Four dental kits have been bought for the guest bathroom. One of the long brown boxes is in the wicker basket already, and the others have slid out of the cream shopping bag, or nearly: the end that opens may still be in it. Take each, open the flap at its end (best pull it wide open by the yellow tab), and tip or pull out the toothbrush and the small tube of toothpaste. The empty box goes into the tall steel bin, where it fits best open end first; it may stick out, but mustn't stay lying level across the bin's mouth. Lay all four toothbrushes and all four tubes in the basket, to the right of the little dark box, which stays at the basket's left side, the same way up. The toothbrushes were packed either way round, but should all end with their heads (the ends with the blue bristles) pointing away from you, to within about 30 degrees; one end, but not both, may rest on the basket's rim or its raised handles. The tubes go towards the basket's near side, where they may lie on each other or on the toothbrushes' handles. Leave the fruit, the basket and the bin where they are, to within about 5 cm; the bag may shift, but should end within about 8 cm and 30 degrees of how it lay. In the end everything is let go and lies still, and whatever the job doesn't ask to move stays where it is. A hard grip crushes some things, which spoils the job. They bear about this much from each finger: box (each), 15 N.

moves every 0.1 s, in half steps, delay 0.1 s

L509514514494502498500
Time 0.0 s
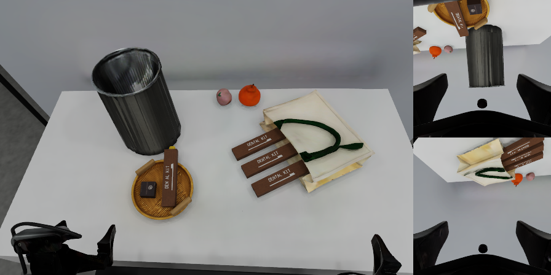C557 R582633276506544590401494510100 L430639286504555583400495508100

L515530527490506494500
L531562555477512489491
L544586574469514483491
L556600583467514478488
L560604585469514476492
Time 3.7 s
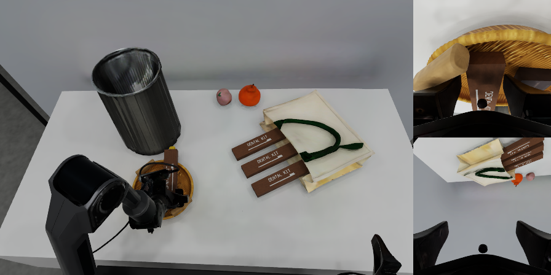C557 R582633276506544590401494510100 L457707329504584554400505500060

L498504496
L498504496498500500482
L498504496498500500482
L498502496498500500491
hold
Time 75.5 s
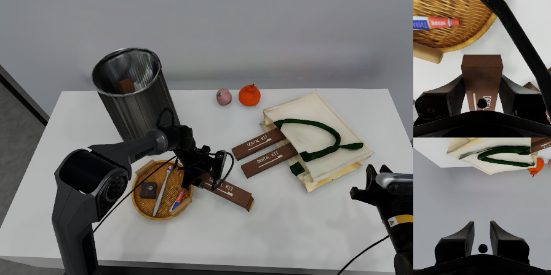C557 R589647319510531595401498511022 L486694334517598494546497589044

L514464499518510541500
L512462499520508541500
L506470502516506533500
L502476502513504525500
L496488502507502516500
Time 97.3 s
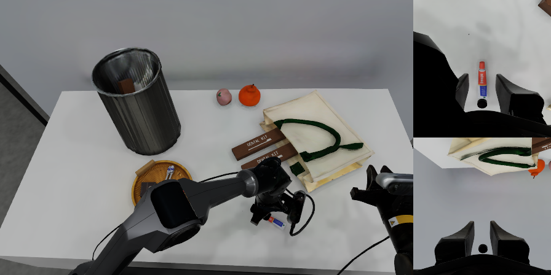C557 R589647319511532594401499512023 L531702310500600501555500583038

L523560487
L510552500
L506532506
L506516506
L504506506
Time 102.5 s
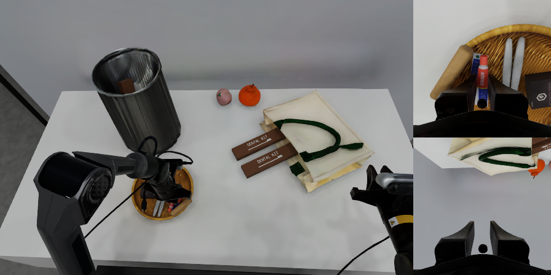C557 R589647319511532594401499512023 L460708324503600497403504523016

L500500500500500502514
L500500500500500500510
L502482500500500500505
L502466500
L510430506504504498500
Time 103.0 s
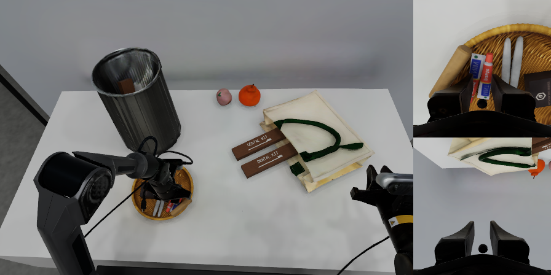C557 R589647319511532594401499512023 L460707323503600497403503524026

L521400513508510496500
L562390533517528489507
L598396547525546483507
L633430558529556477511
L649462563531560472508
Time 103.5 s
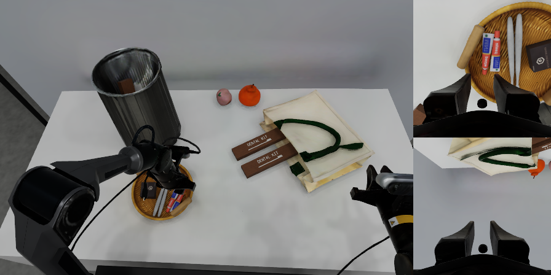C557 R589647319511532594401499512023 L468691328507600504408505540034

L657482566535560470512
L662494570537558470509
L664490570539558470512
L664484570541558472508
L651508561537554476510
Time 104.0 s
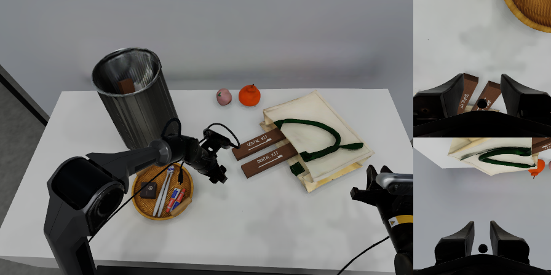C557 R589647319511532594401499512023 L499690341531594517435508575054

L641534553531550482506
L602546535519536489500
L569544523512524493500
L539518514506512494500
L525498511506506494500
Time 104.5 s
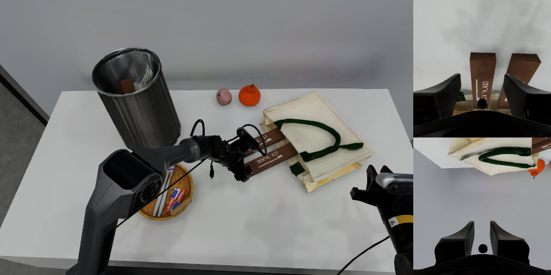C557 R589647319511532594401499512023 L519700348544588518460501592061

L518486507504502496500
L514484507504500496500
L512486507
L512488505
L510488504
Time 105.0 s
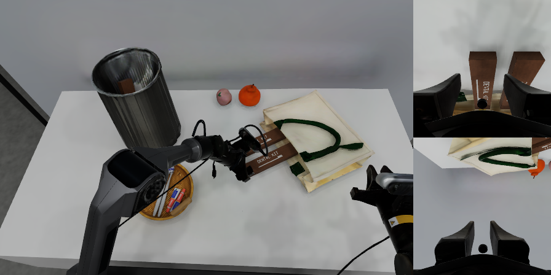C557 R589647319511532594401499512023 L520700349545587518461501592061

L508492502
L506494502
L504494502
L502496502
hold
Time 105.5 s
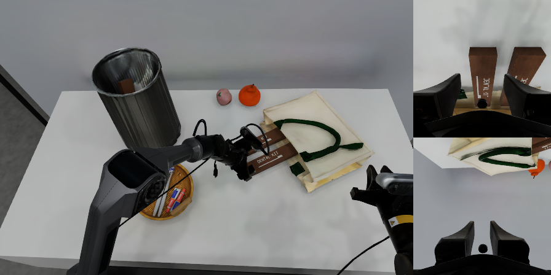C557 R589647319511532594401499512023 L522699349546587519462501592061

hold
L506512504
L514524507
L525544511
L531562511
L528560509
L522552509
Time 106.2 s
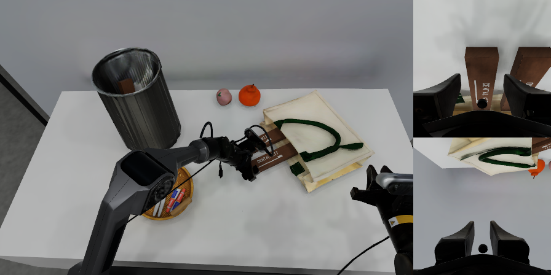C557 R589647319511532594401499512023 L526705351546586519461500592061

L512532505
L504516504
L500508500
L500506500
L500508498
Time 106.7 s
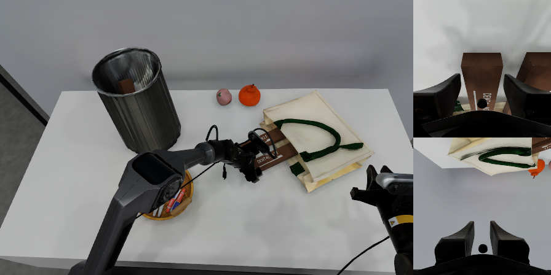C557 R589647319511532594401499512023 L528710352546586519462500592061

L498508498
L498506498500500500481
L498504498500500500480
L498504498500500500490
L498504498
L498504496
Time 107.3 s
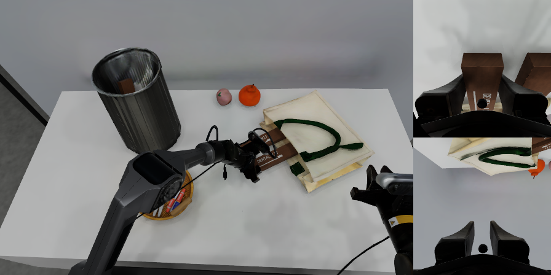C557 R589647319511532594401499512023 L529710352547586520461500592044

L498504498
L498504498
L498504496
L498504498
L498504498
L498504498
L498502498
L498502498
L498502498
L498502498
L498502498
hold
L498502498
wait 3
R482500507500490490500 L492494494
R463500514501478482500 L484486493
R427502526504460462500 L457472480
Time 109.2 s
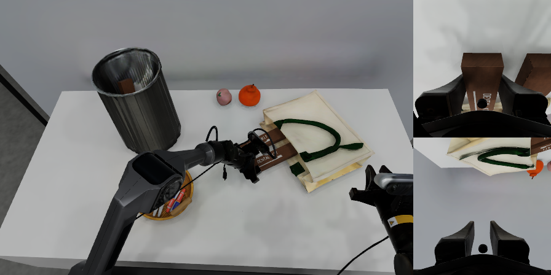C557 R588647319509531595400501509023 L528710352546586520461500592044

R398502535507444446500 L433456473
R378506538509436433500 L425418474
R374506538513434431500 L427384484506498492500
R372510538517434429500 L433356481501494488500
R370514536519436431500 L430344469493494486500
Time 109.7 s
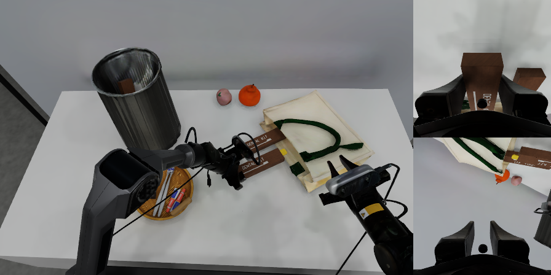C557 R565649326481530594413539470023 L513700343545588517462502592044

R366518535523436429500 L415364444479488485500
R363522531527436429500 L400384429467482486500
R369528528529438431500 L390412417463476484500
R371532526529438435500 L388426413463472482500
R399528521524452449500 L413440432473476483500
